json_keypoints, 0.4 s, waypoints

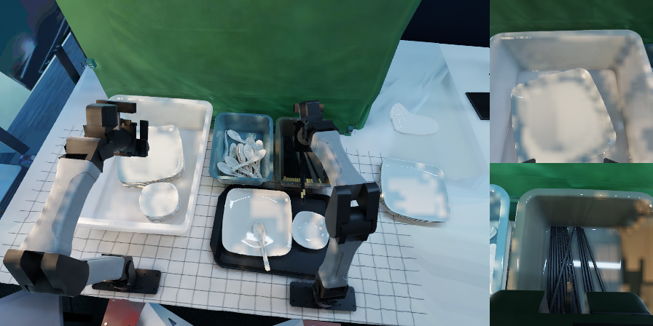R 453 -225 136, 53 -2 -85, 2 -100 3, 6. L 338 298 252, 72 0 -70, -2 -100 -1, 73. Camera -112 -47 966, 51 2 -86, 7 -100 3
{"right": {"points": [389.1, -223.3, 237.5, 452.3, -212.4, 135.3, 452.9, -238.1, 136.1]}, "left": {"points": [251.7, 298.8, 336.0, 336.7, 251.9, 251.4, 338.3, 345.0, 252.7]}}

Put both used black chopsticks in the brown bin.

{"right": {"points": [477.0, -254.5, 217.4, 541.7, -244.3, 116.4, 542.0, -264.3, 116.6]}, "left": {"points": [251.7, 298.8, 335.8, 336.6, 251.9, 251.2, 338.2, 345.0, 252.4]}}
